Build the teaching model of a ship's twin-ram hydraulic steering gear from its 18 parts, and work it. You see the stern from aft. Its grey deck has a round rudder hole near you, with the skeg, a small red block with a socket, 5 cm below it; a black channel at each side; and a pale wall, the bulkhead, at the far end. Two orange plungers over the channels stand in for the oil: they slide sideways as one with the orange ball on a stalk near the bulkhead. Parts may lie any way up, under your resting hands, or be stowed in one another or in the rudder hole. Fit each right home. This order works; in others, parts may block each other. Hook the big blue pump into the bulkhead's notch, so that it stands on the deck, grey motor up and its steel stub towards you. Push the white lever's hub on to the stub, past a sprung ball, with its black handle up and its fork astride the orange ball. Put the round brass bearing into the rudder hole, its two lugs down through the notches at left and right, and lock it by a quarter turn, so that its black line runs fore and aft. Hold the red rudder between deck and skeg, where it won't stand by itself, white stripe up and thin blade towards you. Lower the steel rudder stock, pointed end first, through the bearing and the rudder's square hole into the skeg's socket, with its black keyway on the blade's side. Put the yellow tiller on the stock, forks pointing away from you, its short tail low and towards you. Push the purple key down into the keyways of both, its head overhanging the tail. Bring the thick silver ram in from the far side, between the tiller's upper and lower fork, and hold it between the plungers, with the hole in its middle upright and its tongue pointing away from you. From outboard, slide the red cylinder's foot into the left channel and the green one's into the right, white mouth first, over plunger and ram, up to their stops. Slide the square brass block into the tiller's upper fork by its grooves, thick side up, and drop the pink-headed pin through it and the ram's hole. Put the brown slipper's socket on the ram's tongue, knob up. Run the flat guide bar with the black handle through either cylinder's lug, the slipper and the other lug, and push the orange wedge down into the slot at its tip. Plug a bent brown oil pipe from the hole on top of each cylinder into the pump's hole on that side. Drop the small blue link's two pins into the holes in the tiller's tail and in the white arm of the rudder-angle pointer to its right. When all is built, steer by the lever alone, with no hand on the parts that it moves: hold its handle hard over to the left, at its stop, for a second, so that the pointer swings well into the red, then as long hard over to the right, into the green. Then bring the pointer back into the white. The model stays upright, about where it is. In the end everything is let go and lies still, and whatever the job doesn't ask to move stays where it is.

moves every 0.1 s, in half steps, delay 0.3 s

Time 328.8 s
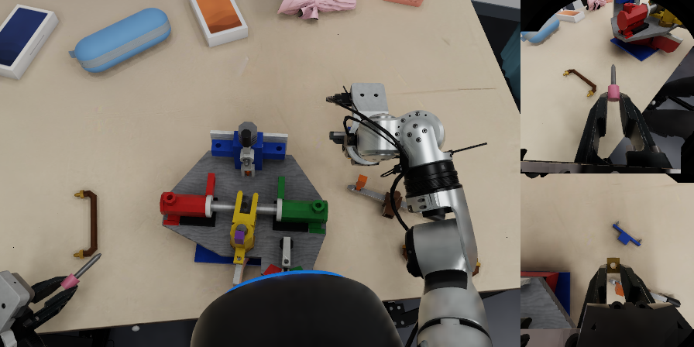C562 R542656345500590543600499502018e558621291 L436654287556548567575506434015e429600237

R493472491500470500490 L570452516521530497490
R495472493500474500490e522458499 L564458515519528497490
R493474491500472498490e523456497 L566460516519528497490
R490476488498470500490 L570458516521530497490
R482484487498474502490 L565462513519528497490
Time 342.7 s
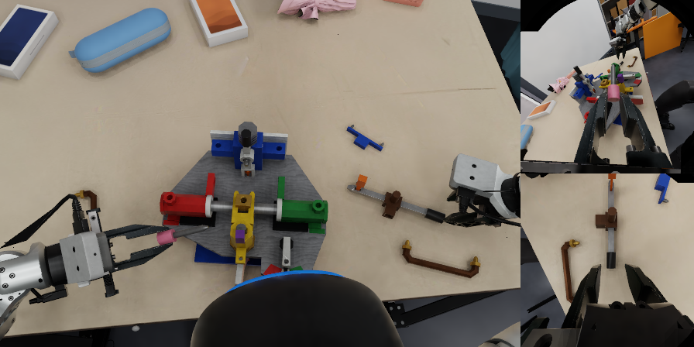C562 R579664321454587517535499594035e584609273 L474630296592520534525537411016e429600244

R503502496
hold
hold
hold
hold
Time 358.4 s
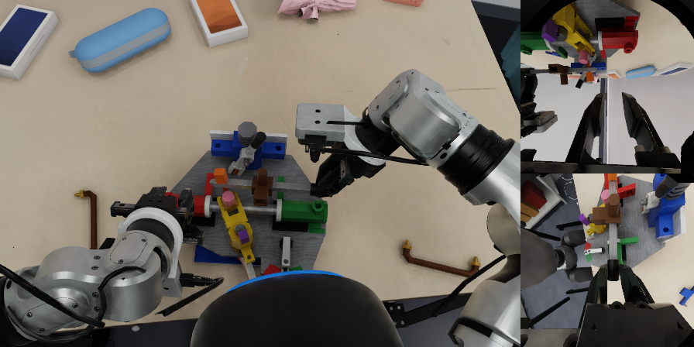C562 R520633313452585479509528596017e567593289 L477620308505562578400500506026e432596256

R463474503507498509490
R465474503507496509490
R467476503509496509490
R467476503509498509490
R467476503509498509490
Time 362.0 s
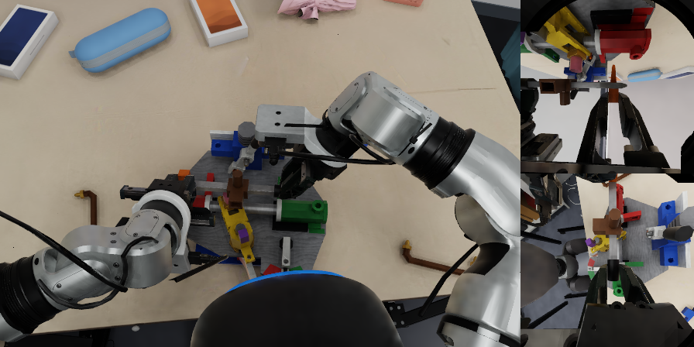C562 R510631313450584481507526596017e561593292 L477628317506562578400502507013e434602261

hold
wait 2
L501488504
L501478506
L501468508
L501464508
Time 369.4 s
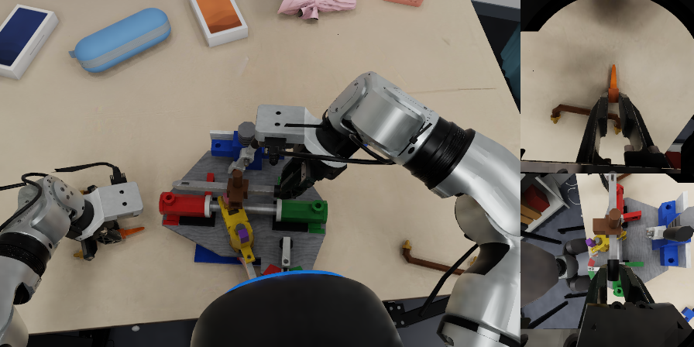C562 R510631313450584481507526596017e561593292 L443671311522597509537500407014e436609264

L499508494
L497508493
L499504496
L499502496
L498502498
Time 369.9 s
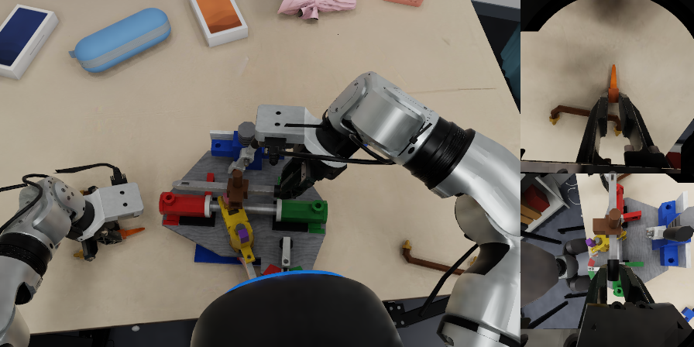C562 R510631313450584481507526596017e561594292 L443672310522597508537500407013e436610264

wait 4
R493498507514498500490 L500502500500500500519
R488496514530498500490 L500500500500500500519
R481492519540496502490 L502498502500500498516
R477490519542496502490 L503496505
R484492512528496502490 L498472502
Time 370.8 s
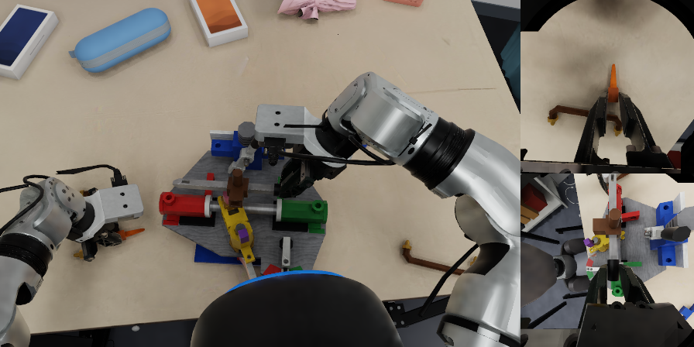C562 R509632314450585485507522597017e561594292 L443672310521597508536500407023e436610264

R491494505514498502490 L494448499
R497494504 L495446505508510501500
R498494502 L504458513512518502500
R498496502 L509474520520530505500
R498496502 L510480526525536508500
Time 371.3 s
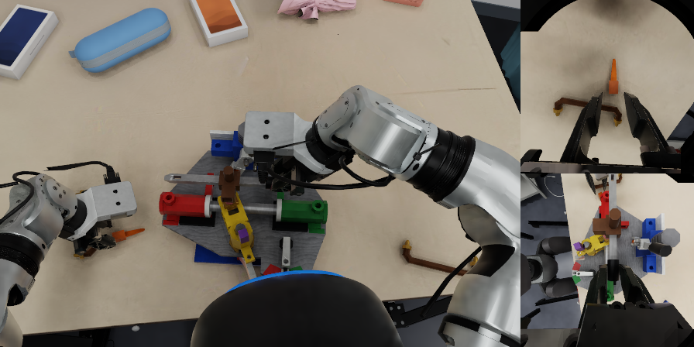C562 R507631316451587501504501600017e562594291 L441666310521597509536501407032e435607263

R498496502 L512484530527540508500
L514484530527540508500
L512484528527540508500
L512484528529540508500
L512484526529540508500
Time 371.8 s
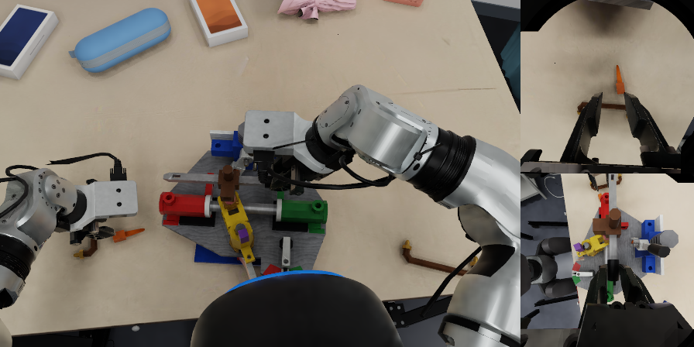C562 R507631316450587501504501600017e562594291 L443663314520596518511516402032e434605261

L512484526527540508500
L515484524527540508500
L515484524527540510500
L519482525527540508500
L517480525527540508500
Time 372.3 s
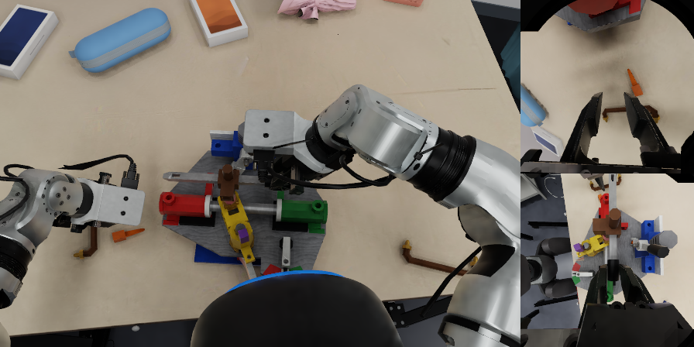C562 R506631316450587501504501600017e562594291 L446660319521593530484534407032e434605261

L520478527527540508500
L521478525529540510500
L523478525527540510500
L521478525527540510500
L523480525527542510500
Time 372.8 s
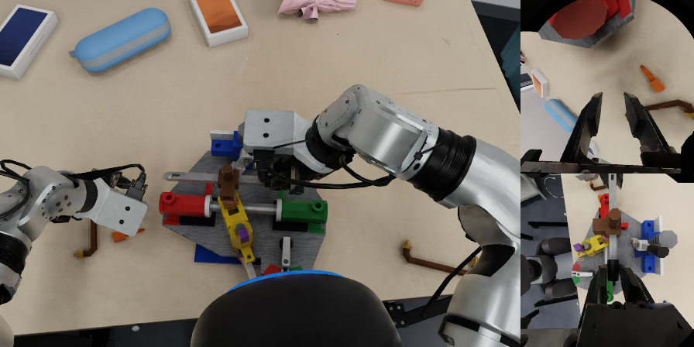C562 R506631316450586501504501600017e562594291 L449657324526587542454549426032e435605263

L521480523527540510500
L521480519525540510500
L519476519525540510500
L520476517523542511500
L520474515523542511500
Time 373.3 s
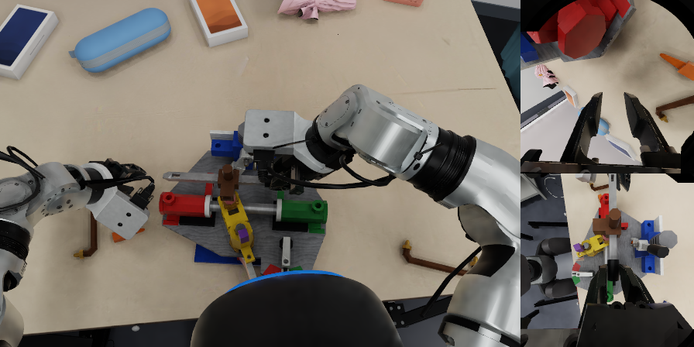C562 R506631316450586501504501600017e562594291 L454654329533581549431556454032e437605266

L519474511521542511500e510496514
L519476509521540511500e510496514
L521472509521540511500
L519472507520542513500
L523472507521544511500
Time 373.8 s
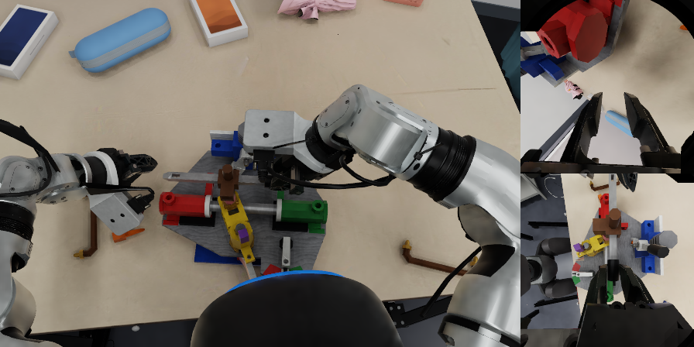C562 R506631316450586501504501600017e562594291 L458649332543575550418556487032e439603269

L522478503518542513500
L524478503516542512500
L528474504518542515500
L530474502516544514500
L526474500518542515500
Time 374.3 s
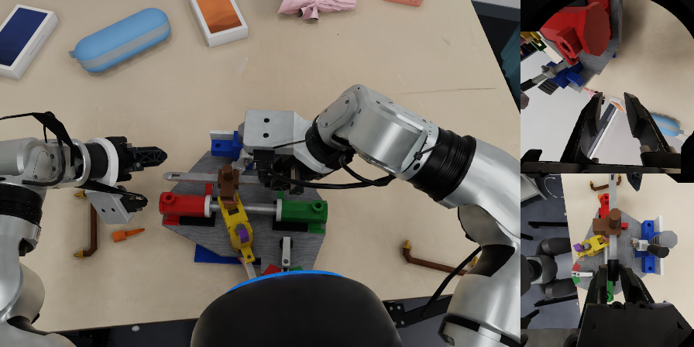C562 R506631316450586501504501600017e562594291 L463643333553571546415549521032e442600272

L529472498516544512500
L527470496516544512500
L527468494516544514500
L525470492516544514500
L528470486514544514500
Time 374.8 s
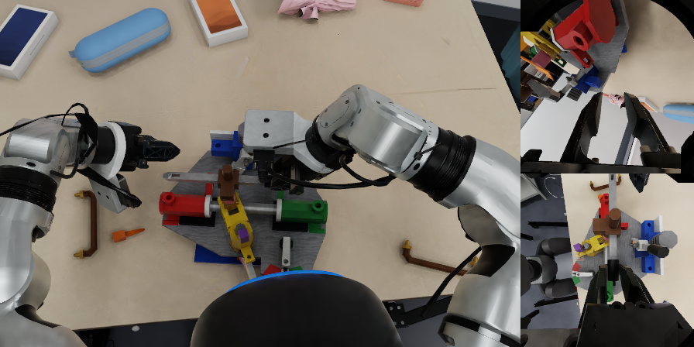C562 R506631316450586501504501600017e562594291 L470637333561571536424537554032e444597275

L529470484514546514500e516464504
L527470480514546514500e514460500
L526474475512544512500
L525480469510544512500
L527476469512544512500
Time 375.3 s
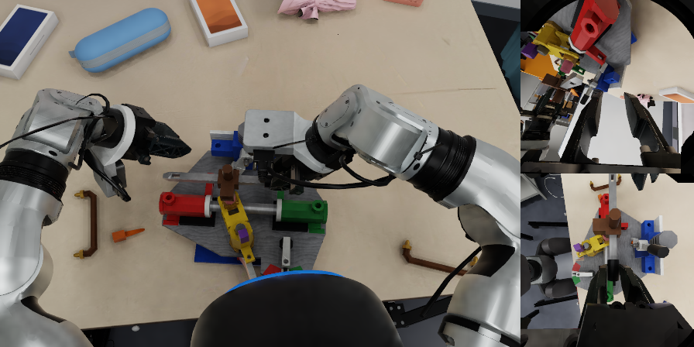C562 R506631316450586501504501600017e562594291 L475630331563574525441524577032e447592276

L525472469514544514500
L527472469512546512500
L524472471512542512500e515466496
L522478475510536512500e517466496
L520484477507530507500
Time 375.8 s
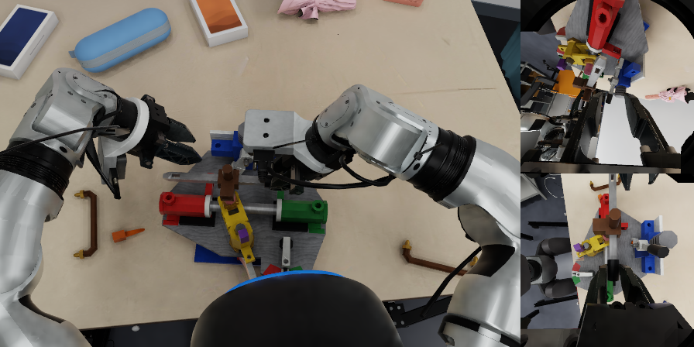C562 R506631316450586501504501600017e562594291 L482624324563577509471512595032e449586275

L512494486501518504500
L510490489504514503500
L509488491506514503500
L512486490505516505500e515476496
L511488492505516505500e517474496
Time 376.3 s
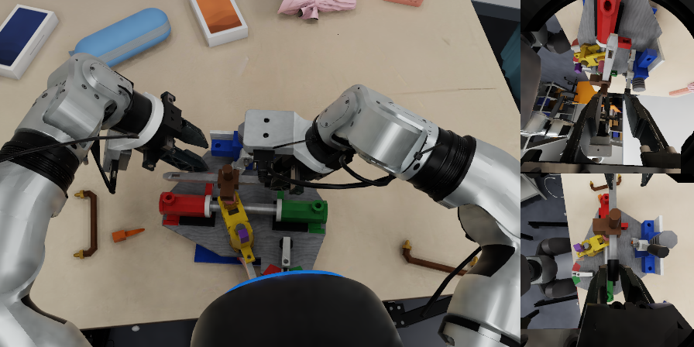C562 R506631316450586501504501600017e562594291 L485621320560580501490506599032e451581274

L512488490504514503500
L505494491504512503500
L507492493504508501500
L504494499
L500494502
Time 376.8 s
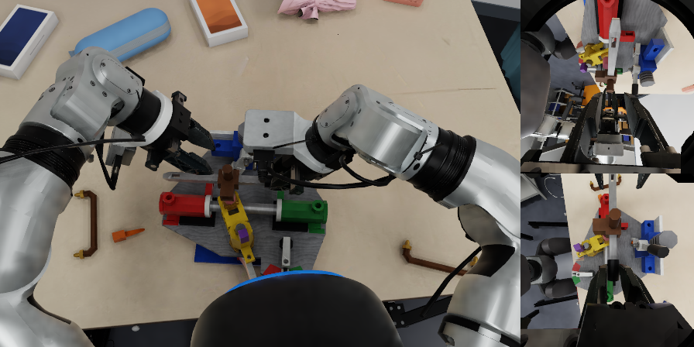C562 R506631316450586501504501600017e562594291 L487620317557582497501503600032e453579274

L499494504
L499494504
L499494504
L499496504
hold
hold
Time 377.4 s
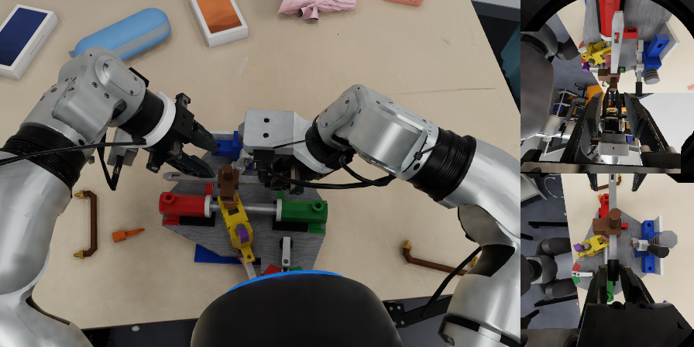C562 R506631316450586501504501600017e562594291 L488619316557582496504502600032e453578274

hold
hold
L510512499
L516520498
L519526495
L515526496
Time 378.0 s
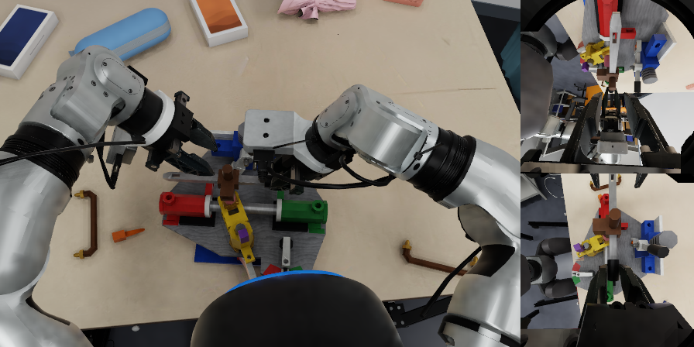C562 R506631316450586501504501600017e562594291 L488619317557582497503502600032e453578274

L513524496e512492504
L510520497e516490502
L508518497
L506518499
L508518499
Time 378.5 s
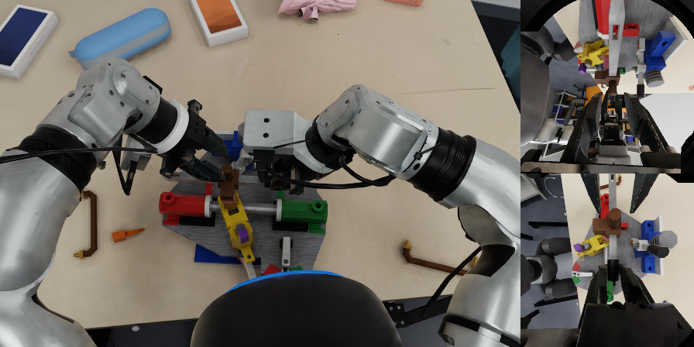C562 R506631316450586501504501600017e562594291 L492623316556583497505501600032e454578274

L507514497
L503510496498500500468
L500506498498500500468
L498504500498498500481
L498504500498498500489
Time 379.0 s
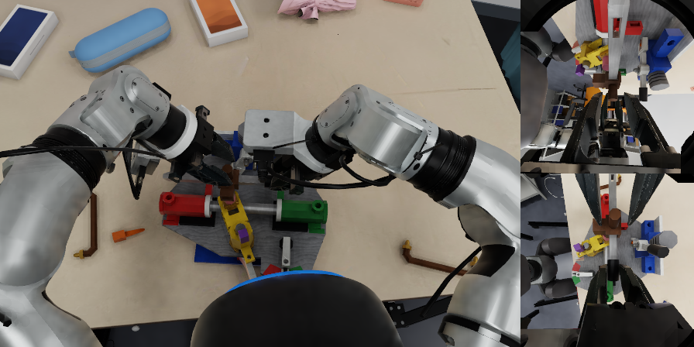C562 R506631316450586501504501600017e562594291 L493625316557582497504501600026e456577275

L498504500498498500489
L498504500500500500489
L498504500
L498504500
L498504498
L498504498
hold
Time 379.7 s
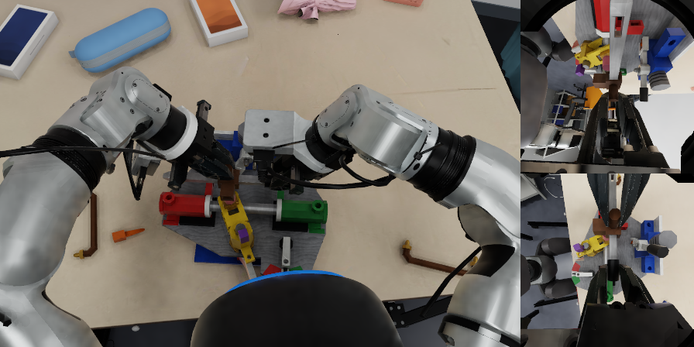C562 R506631316450587501505501600017e562594291 L493625316557582497504501600013e456577275

hold
hold
R512500500
R525500497
R537500497
R543502496
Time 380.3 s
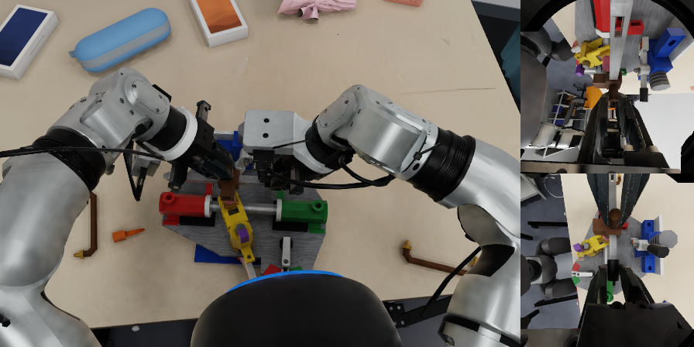C562 R507631316450587501505501600017e562594291 L493626316557582497504501600013e455577275

R547502497
R551502497
R553504498
R553508496
R553508496
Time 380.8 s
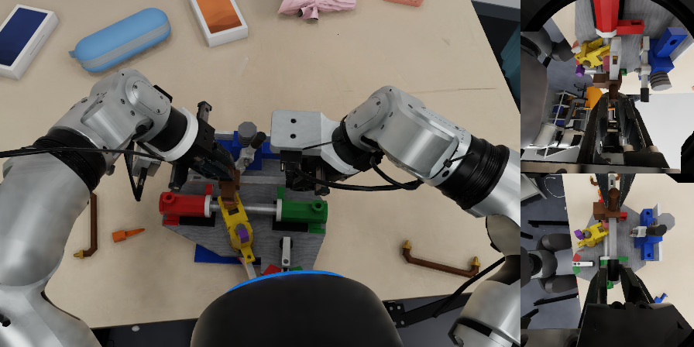C562 R516630316449586502505501600017e569594287 L493626316557582497504501600013e455577275

R553510496 L502496502
R535510497 L502496502
R533512497 L502496502
R531512496 L502496500
R535512495 L504496501
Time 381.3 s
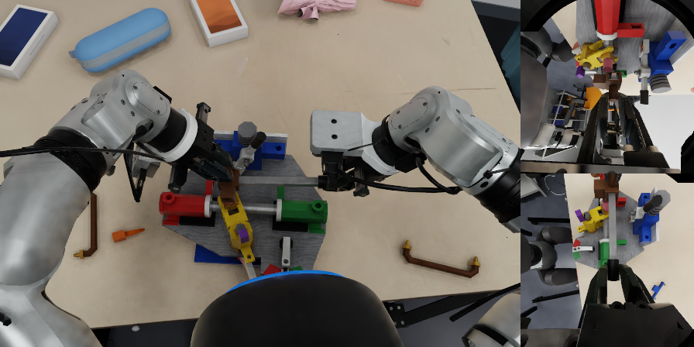C562 R525629316448586503504500600017e575593282 L493626316557582497503501600013e455577275

R523512495 L504496501
R521512495494502497490 L502496500
R521512495494502497490
R525512496494502497490
R523512497
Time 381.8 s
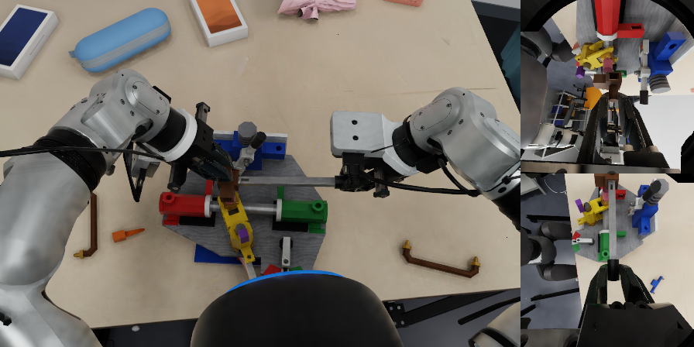C562 R530629315448586503504499600017e578593279 L493626316557582497503502600013e455577275

R523512497
R521510497
R514510498
R508510497
R507512497
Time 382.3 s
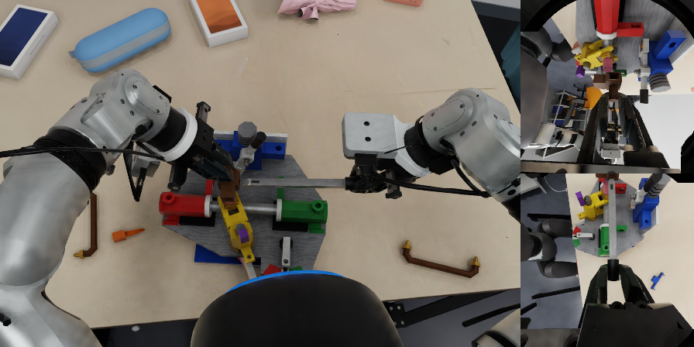C562 R534629315449586502504499600017e580593277 L493626316557582497504501600013e455577275

R507512497
R507510497
R507510497
R504508499
R504506499
hold
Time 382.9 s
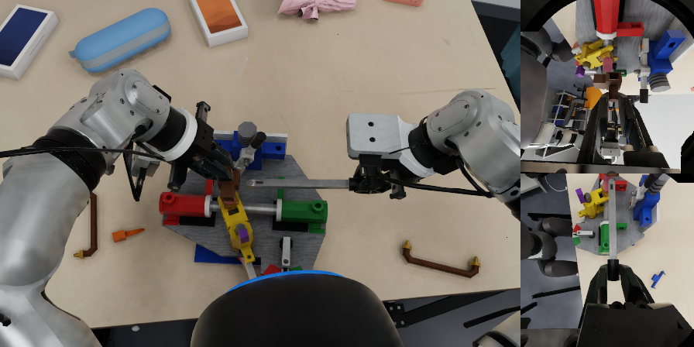C562 R535630315449586502504500600017e580593276 L493626316557582497504501600013e455577275

hold
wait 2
R525504508499500504490 L491492517499500504490
R552508518497500508490 L481482534501500508490
R567522526499500508490 L473504545503500508490
R563536525501498508490 L471530544503500507490
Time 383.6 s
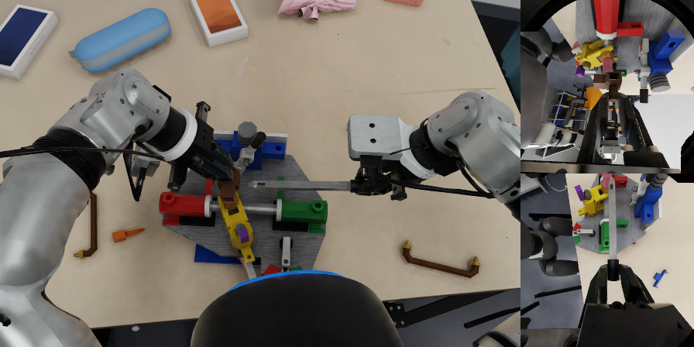C562 R536631315449586501505502600017e581594276 L493626317556583497504501600013e456579276

R544532518501498506490 L477534531
R528530514 L487540522
R516530512 L490544515
R513532510501498504490 L493552509
R509526509 L493542509
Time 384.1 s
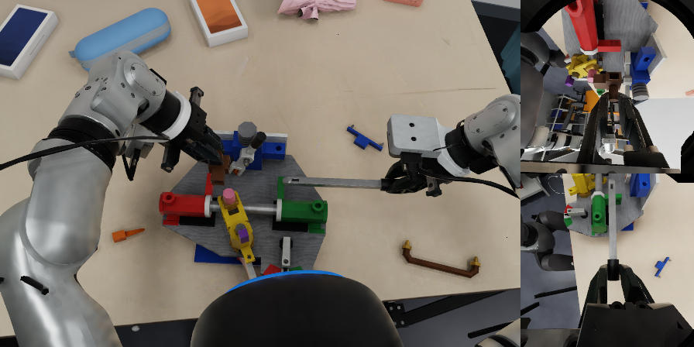C562 R548637319445584500506504600017e582597275 L489629324553585497504500600013e459584280

R505516507 L495528505
R499514506 L495516503
R497516506 L496508501
R497518506499500504490 L498508500
R497516504 L498506500
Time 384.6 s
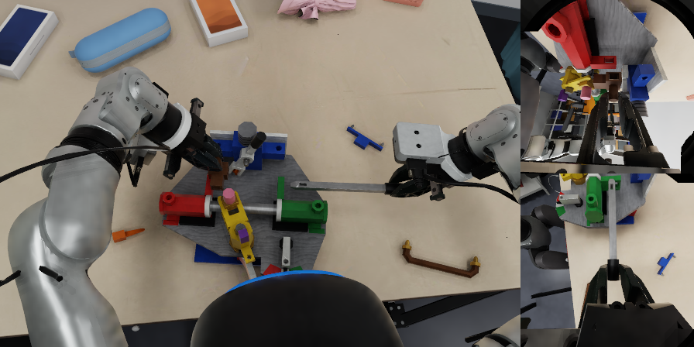C562 R551644320444583499505504600017e582600276 L488637326554584497505500600013e460589282

R497514504 L496506499
R497512504 L496506497
R495512503 L496506499
R495506503 L498504498
R496502501
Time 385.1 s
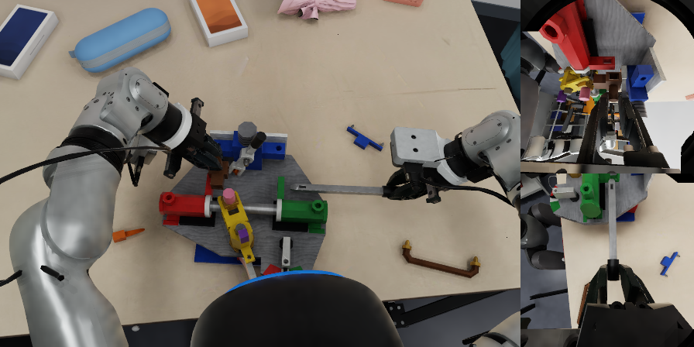C562 R551648321444583498505505600017e581602277 L488637326553585498505500600013e460590282

hold
hold
hold
hold
L510500503
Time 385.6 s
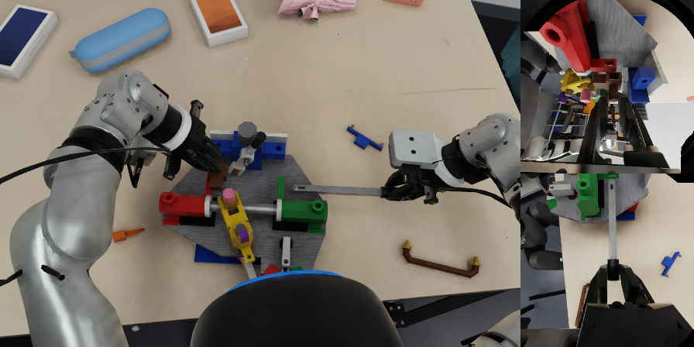C562 R551649321443582499505505600017e581603277 L487638326553585497505501600013e460590283

L521498505
L523502505502498502490
L518504505
L512502502
L506502499
L504506499
L504514499
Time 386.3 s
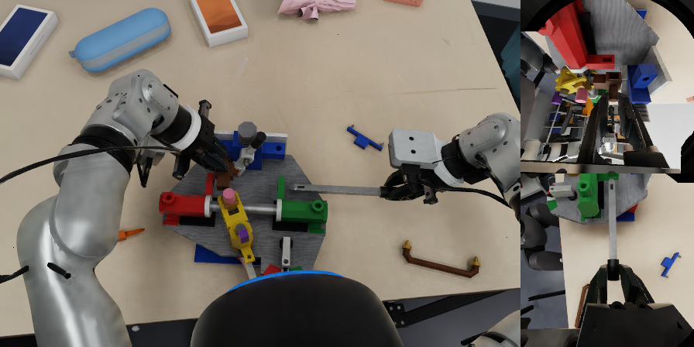C562 R550649321443582499505505600017e581603277 L490639326551586498504500600013e461590283

L504518501
L504522499
L504516499
L506514499
L508512499
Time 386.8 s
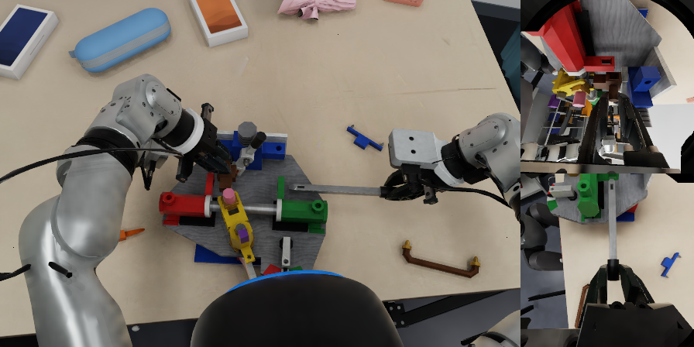C562 R550649321443582499505505600017e581603277 L491641326552585498504500600013e461590283

L512510498
L514506498
L510504497
L506502499
L504500499
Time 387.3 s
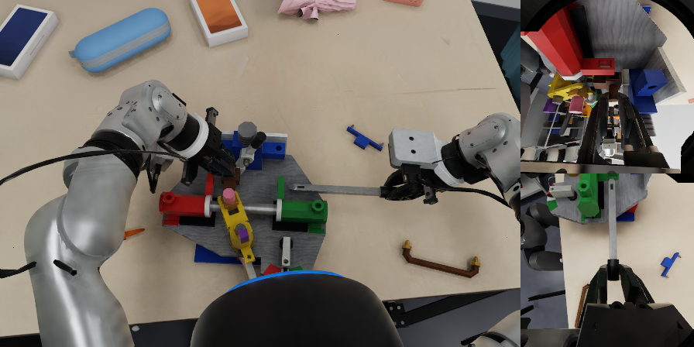C562 R550649321443582499505505600017e581603277 L493643326552586498504500600013e462591284

L504500501
hold
hold
hold
hold
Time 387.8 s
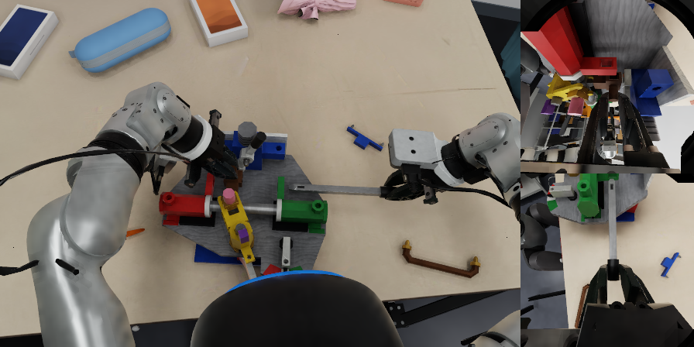C562 R550649321443582499505505600017e581603277 L493644326551586498504500600013e462591284

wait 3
L501500496
L501500494
L501500490
L499496492
L497496492
L499500490
L500502488498502502490
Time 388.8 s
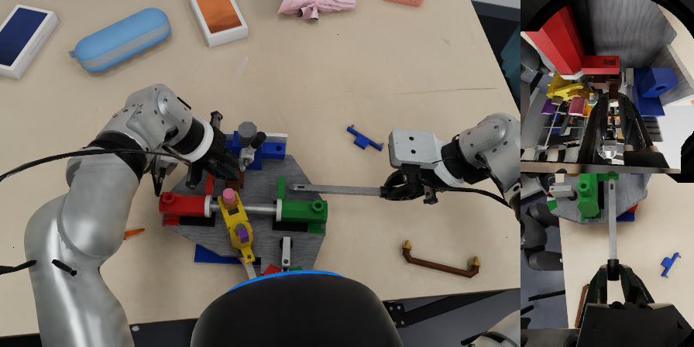C562 R550649321443582499505505600017e581603277 L494644325552585498504500600013e462590283

L500502488
L501502490
L501500494
hold
hold
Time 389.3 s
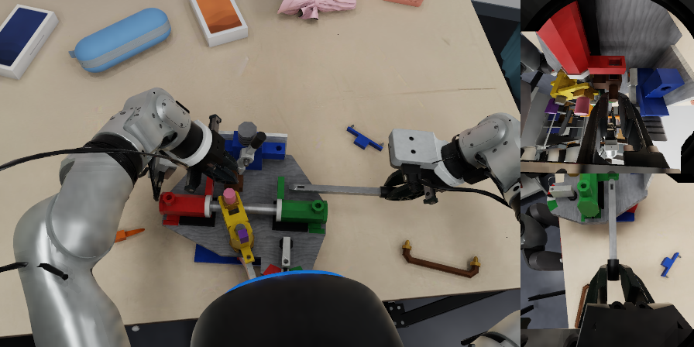C562 R550649321443582499505505600017e581603277 L493644323552585498503501600013e461589283

hold
R498500502501500504490
R492500503
R492500503
R495500503
R492498501
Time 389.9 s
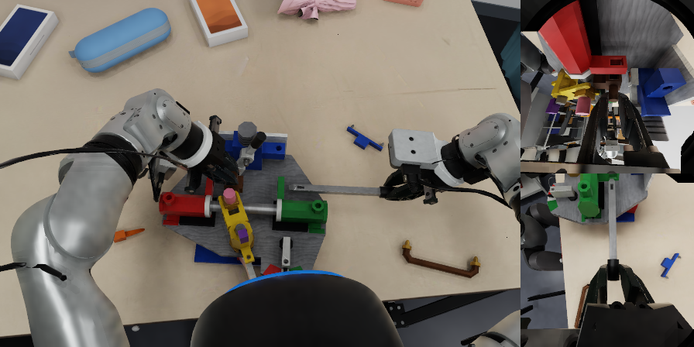C562 R550649321442582499504504600017e581603277 L493644323552586498504500600013e461589283

R488498502
R484498502
R482498501
R482498501
R481496503
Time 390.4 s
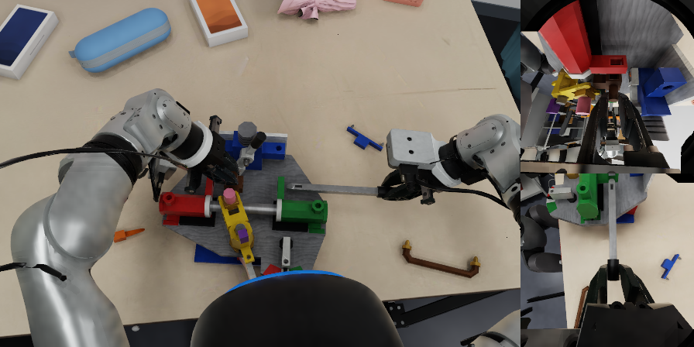C562 R549649321442581499505504600017e581603277 L493644323552586498504500600013e461589282

R485496504
R490498503
R494498501
R496498501
R496498501
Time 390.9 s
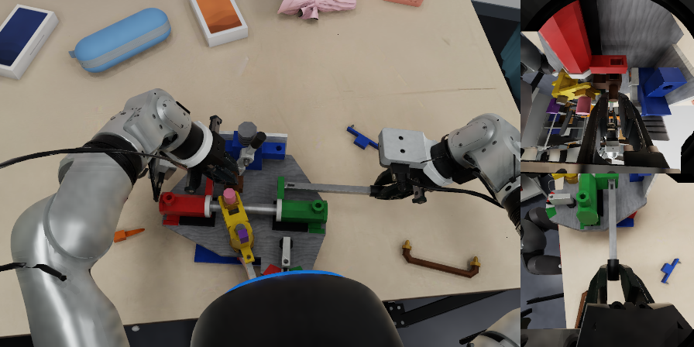C562 R547649322442581500505504600017e581603278 L493644323552586498504500600013e461589282

R496498501
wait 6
R490498501
R478498501
R465498501
R459500502
